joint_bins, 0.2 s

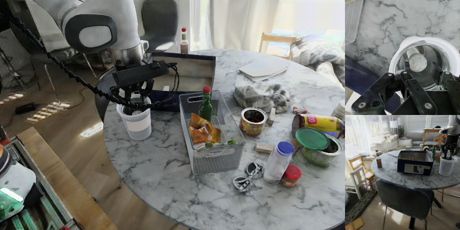R joints -25 -4 10 -149 2 145 -86, 416 -110 132, -2 -1 -100, -94 35 2, 40. Camera 133 -579 569, 51 53 -68, 69 -73 -6

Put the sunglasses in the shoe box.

125 129 114 135 133 125 126 97
